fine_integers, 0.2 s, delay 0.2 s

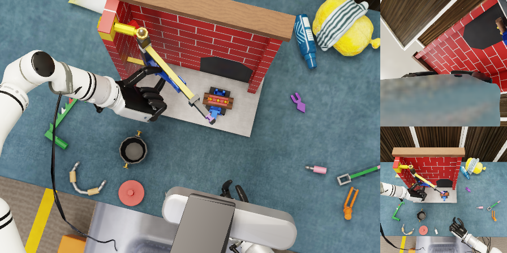R 296 -104 114, 88 9 47, 31 64 -70, 23, tips -13 77 128, -11 123 134, -17 90 80, -35 89 75, -54 94 72. L 487 108 285, 90 -42 -14, -30 -36 -88, 15, tips 20 76 128, 23 115 133, 24 86 78, 40 87 71, 58 93 65. Camera 195 -17 1360, 17 4 -98, 21 -98 0
29635,-10389,11386,-5441,9634,-7351,2313,-1290,7724,12788,-1127,12347,13354,-1713,8969,8038,-3490,8900,7532,-5402,9440,7215,48722,10758,28504,-15018,14546,-17172,1461,2002,7624,12757,2325,11514,13298,2369,8567,7845,4046,8704,7085,5810,9350,6463

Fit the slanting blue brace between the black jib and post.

29636,-10387,11387,-5441,9637,-7353,2771,-1292,7754,12779,-1125,12320,13343,-1716,8968,8049,-3490,8900,7532,-5400,9440,7210,49501,11784,28515,-15026,14519,-17160,0,2005,7589,12769,2325,11516,13298,2368,8567,7845,4042,8704,7077,5810,9350,6463
